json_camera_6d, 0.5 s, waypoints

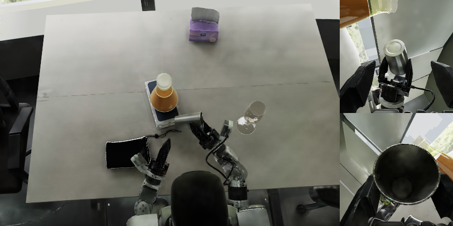R 73 28 947, -66 -74 -15, 21 -37 91, 57. L -10 96 949, 35 -93 -9, -8 7 -99, 74. Camera 1077, -1 -36 -93
{"right": {"position": [0.073, 0.028, 0.947], "rotation": [0.721, -0.569, -0.396, 0.208, -0.368, 0.906], "gripper": 0.057}, "left": {"position": [-0.010, 0.096, 0.949], "rotation": [-0.933, -0.357, 0.047, -0.076, 0.067, -0.995], "gripper": 0.074}}

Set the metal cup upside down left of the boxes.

{"right": {"position": [0.057, 0.035, 0.932], "rotation": [0.741, -0.577, -0.342, 0.097, -0.413, 0.906], "gripper": 0.016}, "left": {"position": [-0.001, 0.097, 0.945], "rotation": [-0.927, -0.363, 0.100, -0.133, 0.068, -0.989], "gripper": 0.075}}
